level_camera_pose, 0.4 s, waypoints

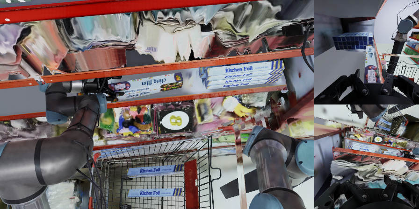R 378 683 483, -22 85 48, -94 -7 -32, 87. L -149 1155 523, 87 47 16, 18 0 -98, 72. Camera 1226, 0 94 35, 100 0 0
R594671371478585548406493468087 L463789381587547516518500402072

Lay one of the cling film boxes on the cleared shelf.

R594671371477585548406493468087 L463793380581557515518500402072
